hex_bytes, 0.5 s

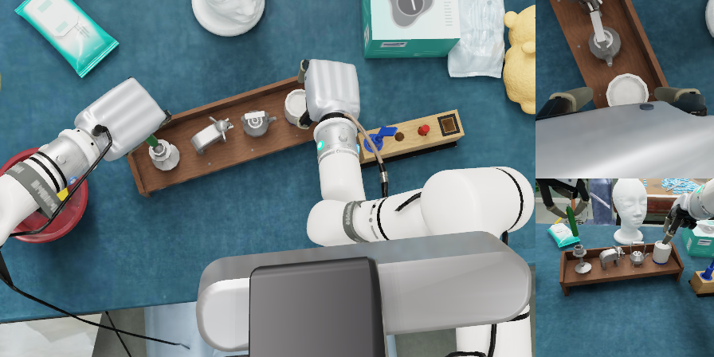R 56 953 283, -43 90 4, 9 0 100, 62, tips -6 59 133, -6 140 139, -13 89 82, -31 89 77, -50 95 73. L -187 882 204, 2 100 2, 73 -3 68, 15, tips -6 74 128, -5 114 134, 6 83 82, 24 84 76, 43 90 74. Camera 1111, 0 99 15, 100 0 0

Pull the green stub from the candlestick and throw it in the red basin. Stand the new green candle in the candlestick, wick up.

8008008008008008004D88008008008008008008008008008008008008008008008057F28C183082C814FFF800800800800800800800800800800800800800800800
